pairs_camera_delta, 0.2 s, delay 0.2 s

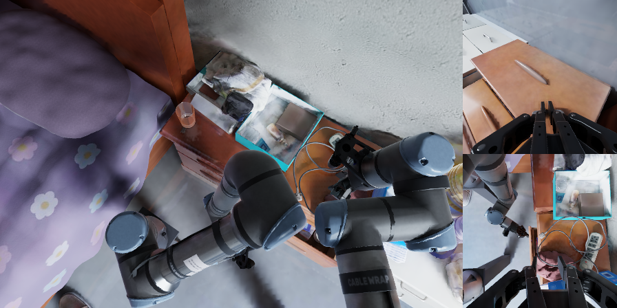R 276 75 797, -17 25 95, 57 -77 30, 40. L 167 328 1262, 79 -9 60, -61 -10 78, 10. Camera 1072, 0 -37 -93

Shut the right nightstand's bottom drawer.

R: position x=+0 y=+0 z=+0 grip=-1 | L: position x=+39 y=-73 z=+23 rotation rx=+6.7 ry=+0.4 rz=-8.0 grip=-1
